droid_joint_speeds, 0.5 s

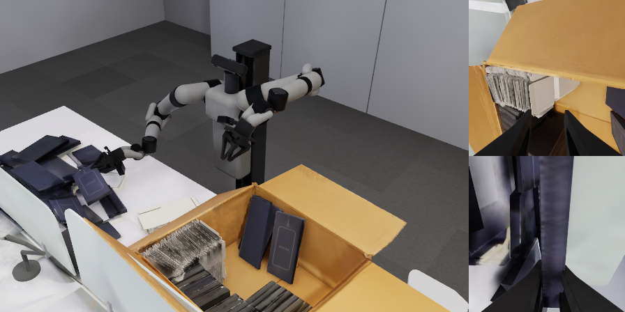R joints -5 55 -28 -138 -57 61 -22, 576 -255 94, 93 -26 -25, 23 -8 97, 14. L joints -55 125 -24 -118 35 -16 -61, 433 369 377, 57 -16 -81, -80 11 -59, 29. Torso joints 437. Base. Camera 1350 1277 1263, -60 -57 -56, -69 72 0

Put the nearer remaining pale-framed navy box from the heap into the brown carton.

[-0.17, 0.07, 0.06, -0.13, 0.19, -0.19, -0.23, 0.89, 0.00, -0.13, 0.00, -0.10, 0.02, 0.01, 0.27, 0.50, 0.000, 0.000, 0.000, 0.000]
